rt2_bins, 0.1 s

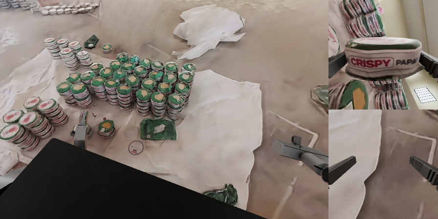R 657 -386 162, 75 1 -67, 2 -100 1, 92. L 452 603 147, 86 50 0, 16 -29 94, 88. Base. Head 20 52. Camera 142 23 848, 58 22 -79, 34 -94 -1

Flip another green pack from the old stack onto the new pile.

0 128 128 128 128 128 128 0 126 134 126 159 145 134 125 128 128 128 128 128
